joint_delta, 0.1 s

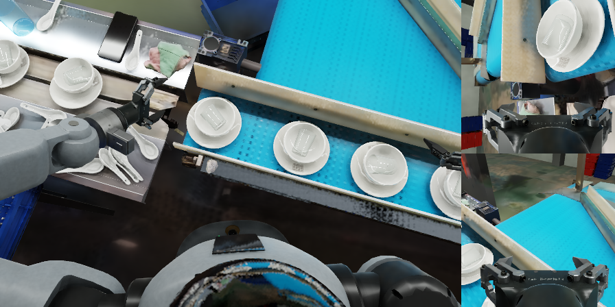R joints -142 49 112 120 55 -30 -49, 302 -474 216, 78 29 -55, 36 -93 1, 102. L joints 121 26 -46 -120 -10 6 -7, 488 162 80, 60 -55 -58, -54 24 -80, 102. Camera 98 10 883, 26 -2 -97, -6 -100 0

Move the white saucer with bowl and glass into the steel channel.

L471599591501565462429500
